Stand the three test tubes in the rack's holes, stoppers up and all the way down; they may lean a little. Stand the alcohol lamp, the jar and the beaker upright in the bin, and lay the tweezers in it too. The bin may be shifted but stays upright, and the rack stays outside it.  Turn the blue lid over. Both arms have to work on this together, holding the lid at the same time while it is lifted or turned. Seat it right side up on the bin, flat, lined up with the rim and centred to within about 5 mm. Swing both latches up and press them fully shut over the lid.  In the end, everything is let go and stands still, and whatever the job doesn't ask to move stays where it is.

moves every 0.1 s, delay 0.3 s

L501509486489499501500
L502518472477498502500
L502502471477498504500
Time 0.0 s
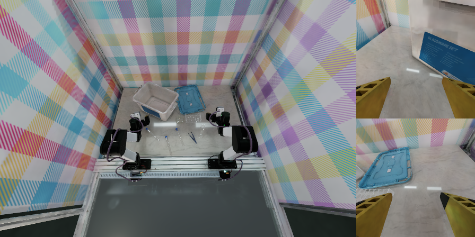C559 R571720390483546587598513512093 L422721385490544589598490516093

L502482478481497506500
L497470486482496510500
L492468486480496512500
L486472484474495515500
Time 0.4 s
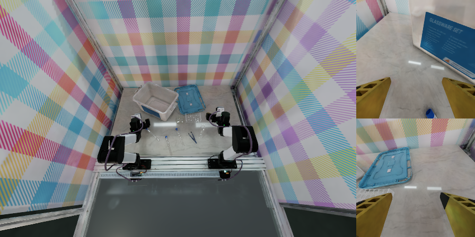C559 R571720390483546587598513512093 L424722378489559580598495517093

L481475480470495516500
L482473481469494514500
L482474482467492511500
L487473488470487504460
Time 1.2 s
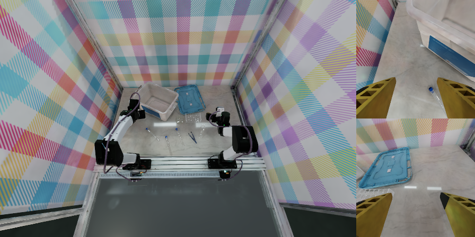C559 R571720390483546587598513512093 L420700380473581552596516524064

L509482510490459473500
L509490510490458473500
L510494510489458474500
L508502510488464478500
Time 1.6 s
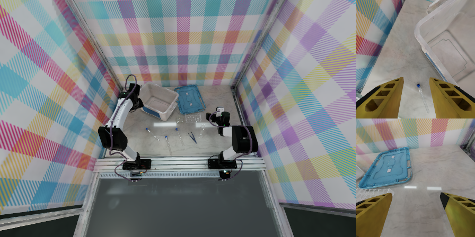C559 R571720390483546587598513512093 L422686391477590536585501552046

L505507511488469482500
L500514508488477488500
L498518506489484492500
L497514497490490496500
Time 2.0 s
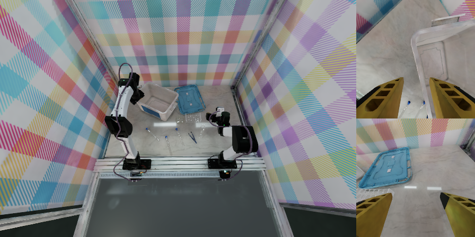C559 R571720390483547587598513512093 L425683402487595527561486578046

L497508493492494497500
L497503490494496499500
L496501491495497499500
L496502492495498499500
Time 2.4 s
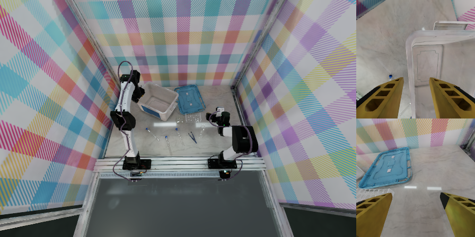C559 R571720390483547587598513512093 L425688406490597520551487585046

L496502492496498500500
L496503493496498500500
L498503495497499500500
L499503497
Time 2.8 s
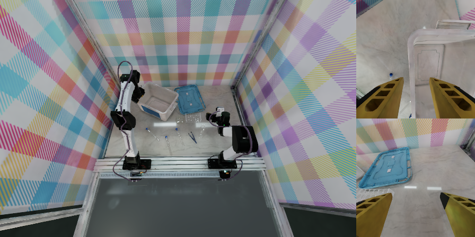C559 R571720390483547587598513512093 L425687405491598519549488586046

L499502499
hold
hold
hold
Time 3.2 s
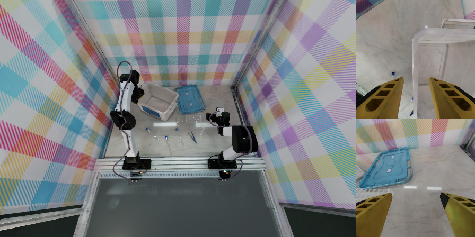C559 R571720390483547587598513512093 L424688404490598516548490587046

hold
L500510509502501500500
L499520517505501500500
L498527515504501500500
L497525514505500500500
L497513509505501500500
L498507505505501500500
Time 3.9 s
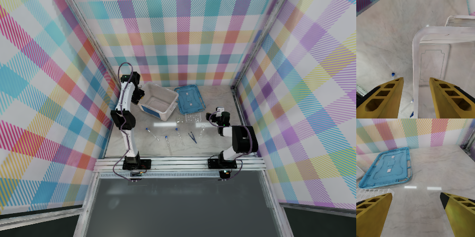C559 R571720390483547587598513512093 L424693404490599513548493587046

L499498503505501500500
L500492503506501500500
L500486504507501500495
L500485503507501500495
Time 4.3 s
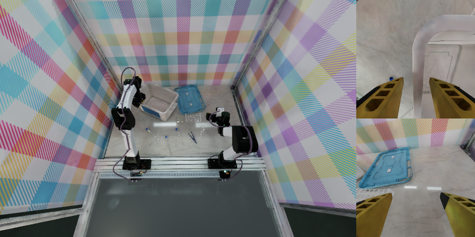C559 R571720390483547587598513512093 L423703404490599510547496588046

L500485502506501500490
L500484502506501500490
L500484502506501500490
L500487501504501500490
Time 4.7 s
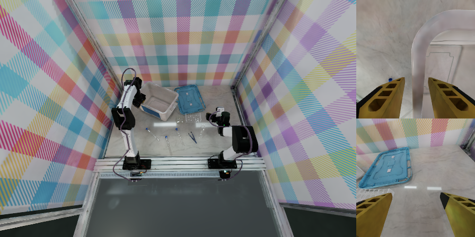C559 R571720390483547587598513512093 L423704405490599510547496588038

L500493500502501500490
L500500500500501500490
L500503501499501500490
L500503501499501500491
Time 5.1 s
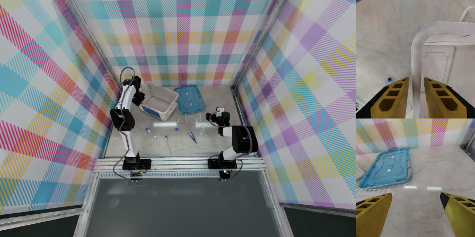C559 R571720390483547587598513512093 L423700405490598516548491587022

L500503500499500500493
L501503500499500500494
L501503501499500500495
L501503500499500500495
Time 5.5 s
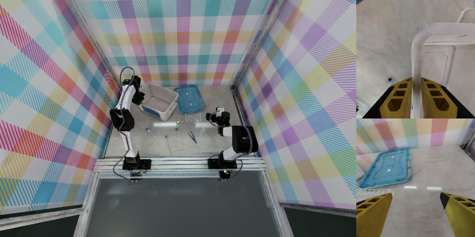C559 R571720390483547587598513512093 L423700405490598516548491587013

L499503501500496500505
L498502501501491500500
L501503495501485500500
L505503489500479500500
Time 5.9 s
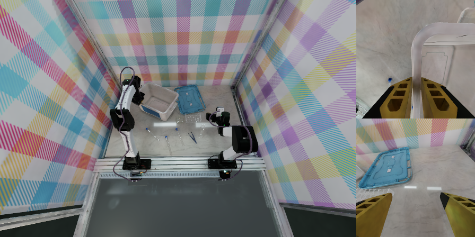C559 R571720390483547587598513512093 L423700405490598516548491587013

L509503482500476500500
L511503477499473501500
L515503474498474501500
L518503474498475501500
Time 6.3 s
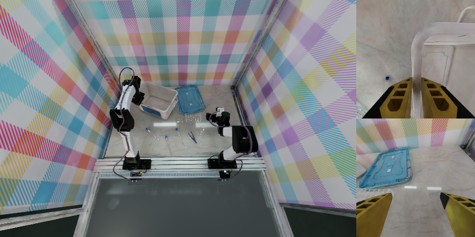C559 R571720390483547587598513512093 L423700405490598516539489591013

L519502477497481501500
L520503479497486501500
L515502484497491501500
L510502486497494500500
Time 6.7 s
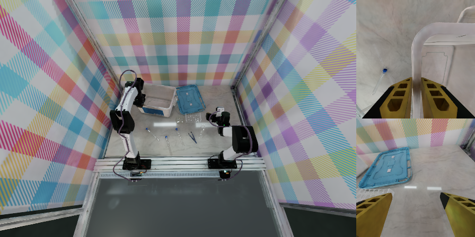C559 R571720390483547587598513512093 L427700399486598514517488598013

L506502488497496500500
L505502489497497500500
L505502489497497500528
L505502490497497500528
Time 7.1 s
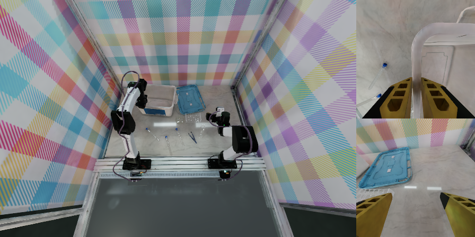C559 R571720390483547587598513512093 L429700397485598513512488599013

L504501491497498501517
L502498494
L500497496
L498497498
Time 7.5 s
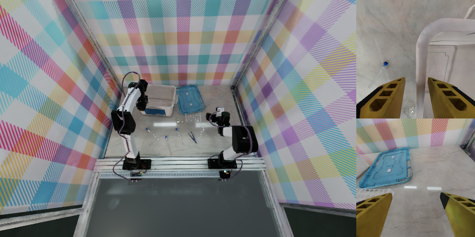C559 R571720390483547587598513512093 L431701396485598511509490599040

L498497499
L499497500
L499497501
L499497501
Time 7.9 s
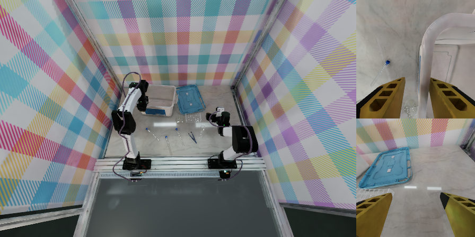C559 R571720390483547587598513512093 L431701394485598509508492599040

L499498501
L499498502
L499499502
L499499502
L499499502
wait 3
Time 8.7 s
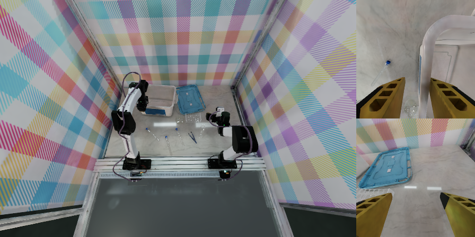C559 R571720390483547587598513512093 L431701394484598509508492599040

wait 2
R512500500500503500500 L500487497498500500500
R524500501500507500500 L500476492496500500500
R545500499500513500500 L502470496498500500500
R561500497500518500500 L503476499499500500500
R569500493500520500500 L507490496497501500500
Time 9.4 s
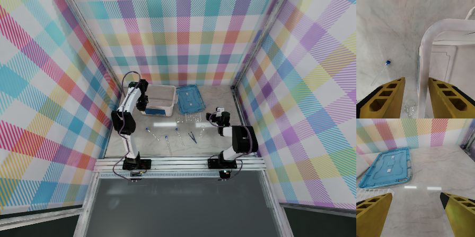C559 R573720390485547587599513510093 L431695395484598512508489599040

R569500489500520500500 L510500495495502500500
R555500489500516500500 L517507491494504499500
R542500490500512500500 L522507490496505498500
R522500494500507500500 L530508490497507497500
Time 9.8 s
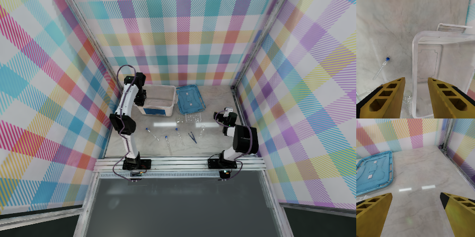C559 R594720389504547588599513489093 L432683395485597518510483598040

R511500497500503500500 L536508489499508495500
R504500499 L551510481500513493495
R503500499 L564512476501517491495
R503500499 L576517470501521490500
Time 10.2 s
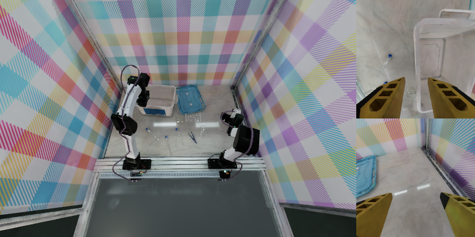C559 R604720387513547588597513479093 L440684392486598517518486597040

R503500499 L581522468501523489500
R502500499 L581528466501524489500
L580530465501524488500
L581531466503524487500
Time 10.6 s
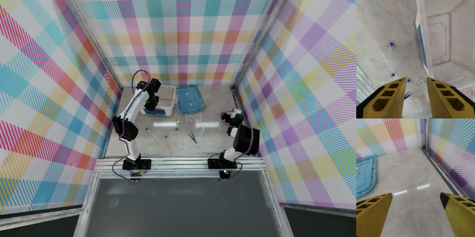C559 R604720387513547588597513479093 L461687380494598518539485591036

L582530467504524486500
L584530469505523485500
L586530471506523484500
L586531471506522483500
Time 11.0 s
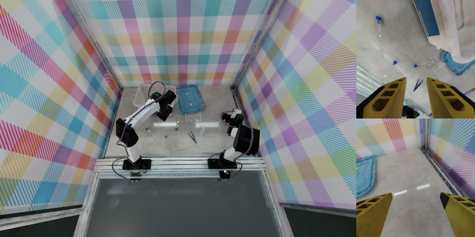C559 R604720387513547587597513478093 L484696365505598518561483577036

L586534470505521484500
L576543467502519487500
L567553465500518491500
L545560472497513497500
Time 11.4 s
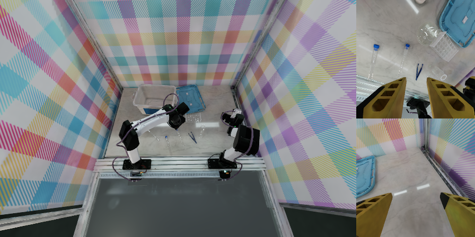C559 R604720387513547587597513478093 L505702355519596521574472561036

L529559481495509500500
L517543492496504500500
L511530497496503499500
L508522498497502499500
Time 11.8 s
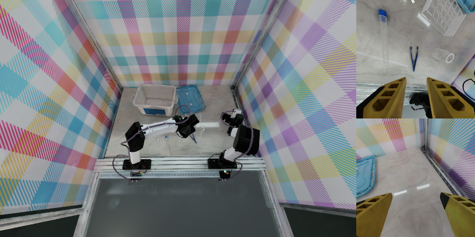C559 R604720387513547587597513478093 L522714343528594518583467545036

L506521497497502499500
L505522497496502500500
L505522496496502500500
L503520497496501501500
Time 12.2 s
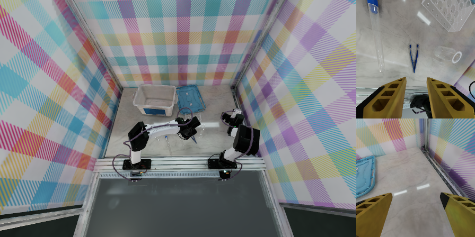C559 R604720387513547587597513478093 L523716343529594518583466545036

L502514497
L501506499
hold
hold
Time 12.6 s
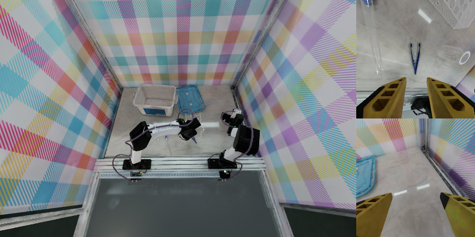C559 R604720387513547588597513478093 L524721342528595515583468545036

hold
hold
hold
L507509503503500495500
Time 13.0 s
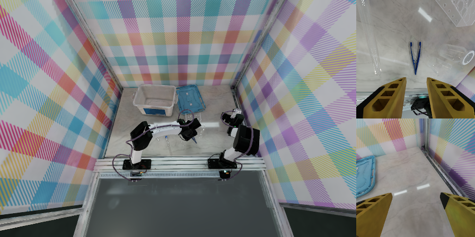C559 R604720386513547587597513478093 L525722342529595514583467545036

L514518506506499489500
L515527507505499491500
L518526509504499493500
L521519511504499494500
L517517509503499496500
L510514506502499498500
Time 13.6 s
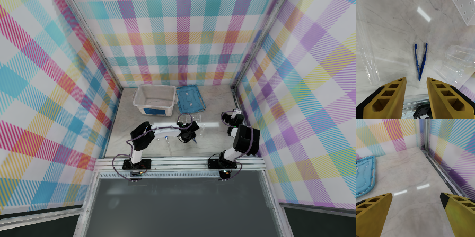C559 R604720386513547587597513478093 L526731342533593516582464544036

L507513505
L504508504
L503505503
L502503503
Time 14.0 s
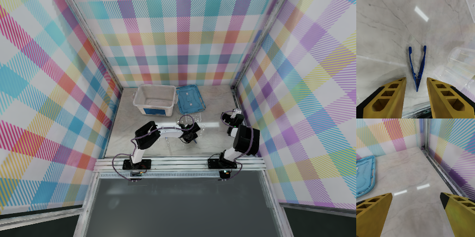C559 R604720386513547587597513478093 L529736343534592517581462544036

L501503502
L501503502
L500503502
L500503502
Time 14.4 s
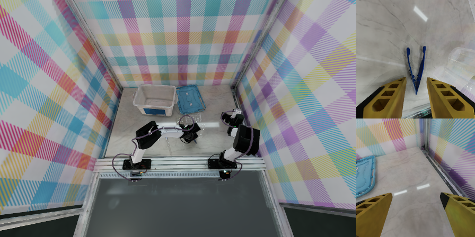C559 R604720386513547587597513478093 L529737344536592517581460544036

L499503501
L499503501
L498503501
L498503501
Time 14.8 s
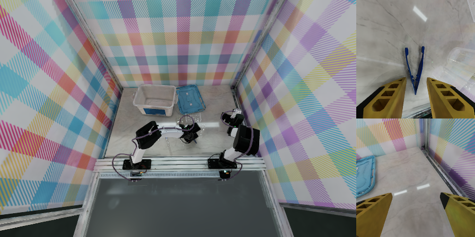C559 R604720386513547587597513478093 L530737344536591518580460544036

L498503500
L498503500
L498503500500499502494
L498503500499500502494
L498502499499500502488
L499502499499500501488
L499501499499500501488
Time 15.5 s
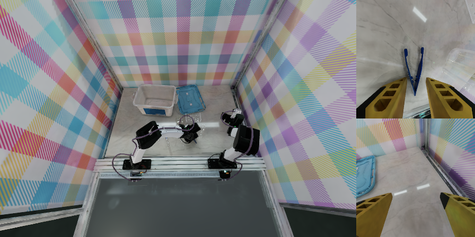C559 R604720386513547587597513478093 L530737345536591519580459544030

L499500499499500501489
L499499499499500501491
L500498499499500500494
L501497499500500500495
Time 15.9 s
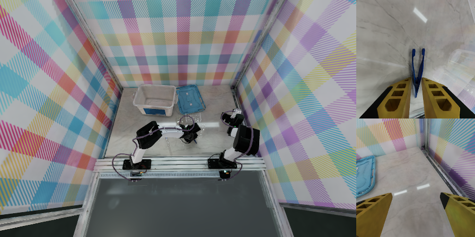C559 R604720386513547587597513478093 L530738345535592519580460544011

L501497499500500499495
L501497499500500499495
L501497500500500499504
L501497500
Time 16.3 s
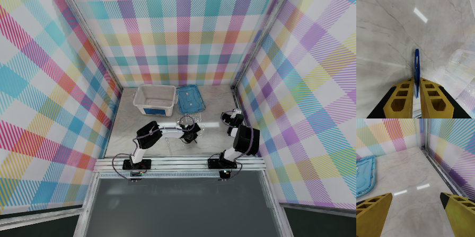C559 R604720386513547587597513478093 L530738345535592519580460544008

L501497499
L501497499
L501497499
L501497500
L501497499
L501498499
L501498500
L501498500
L501498500
L501498500
L501498500
L494491497498503503500
L488484494497506507500
L485473496496509508500
L486461501497513506500
L484451509497518503500
L480443516497522501500
L475432538501522496500
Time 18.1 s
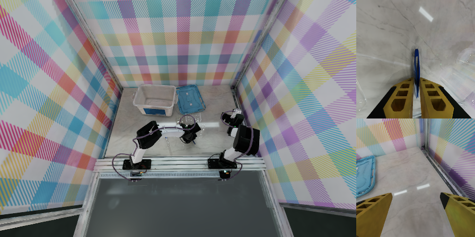C559 R604720386513547587597513478093 L526737342526596512586471541008

L472425552505521492500
L472419557510519487500
L474416556513517483500
L475421549515516482500
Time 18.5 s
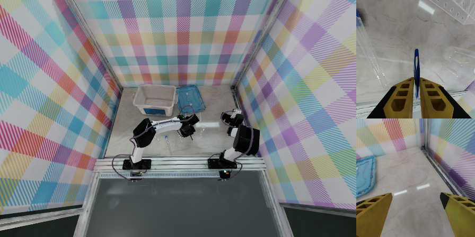C559 R604720386513547587597513478093 L520721352528596506592471528008

L476426547515514481500
L471433554515511481500
L465437562515508480500
L457440567516505481500
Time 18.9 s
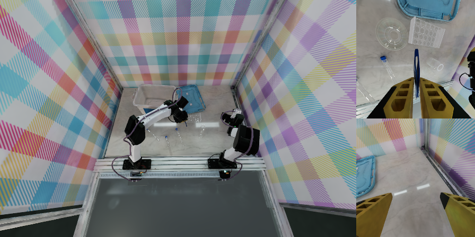C559 R604720386513547587597513478093 L511703369540591511589459518008

L452445568517503482500
L455460561515503486500
L460475555513504489500
L468496547508506492500
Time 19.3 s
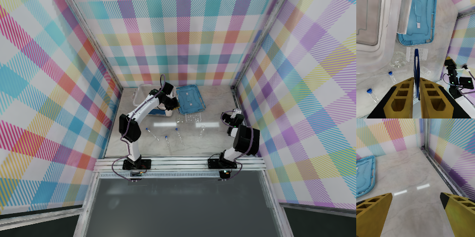C559 R604720386513547587597513478093 L495685392555580524580441512008

L473509541506506494500
L479520535503507495500
L483525532503507496500
L490533530502508497500
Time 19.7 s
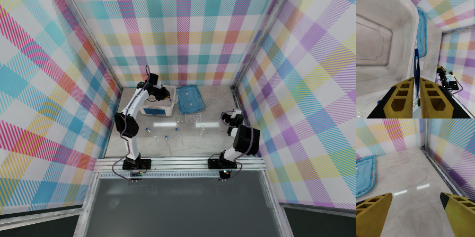C559 R604720386513547587597513478093 L481682407560574530575435509008

L494541527500508497500
L498556525498508497500
L500569524496508498500
L500573520496507498500
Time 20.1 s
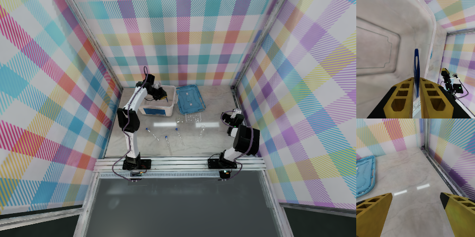C559 R604720386513547587597513478093 L476694414561575524576435510008

L500571518497506497500
L499553514500505496500
L498539512503504495500
L498527511504503495500
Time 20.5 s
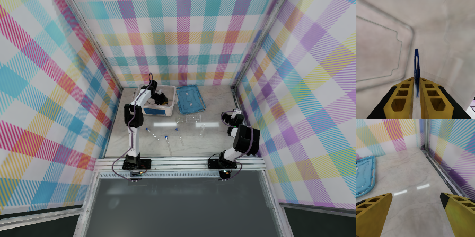C559 R604720386513547587597513478093 L476720416560579510578439516008

L498522510504503495500
L498522507503502496500
L497524503501502496500
L497519503501502496500
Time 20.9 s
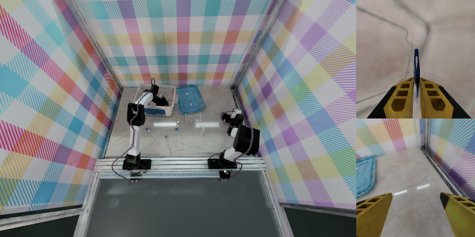C559 R604720386513547587597513478093 L476729417560579508578439515008

L497514505502502496500
L497510506503502496500
L497508506503501496500
L497509506502501496500
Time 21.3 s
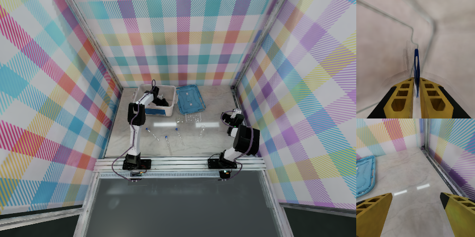C559 R604720386513547587597513478093 L476732417560579507578439515007

L497508505502501496500
L497507505502501497500
L498505503
L501503501
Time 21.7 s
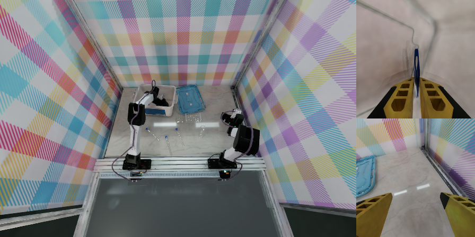C559 R604720386513547587597513478093 L476733418562578508577438514007

L502501500
hold
hold
hold
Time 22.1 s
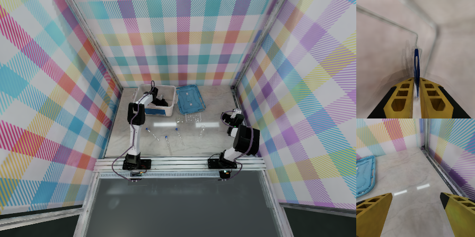C559 R604720386513547587597513478093 L475735419563577509576436513007

L501500499500500500520
L501501499499500500520
L501500499499500500513
hold
